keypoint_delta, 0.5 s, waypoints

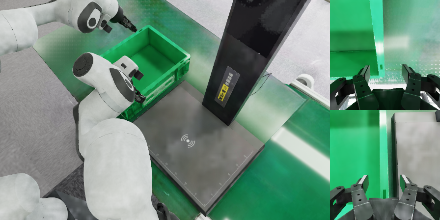R -109 732 477, 31 90 31, 69 1 -72, 57. L -163 705 829, 37 85 37, -70 0 72, 57. Camera 871, 0 88 48, 100 0 0

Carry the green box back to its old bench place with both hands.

R471437470498503491494502499 L483446462499504493493504500
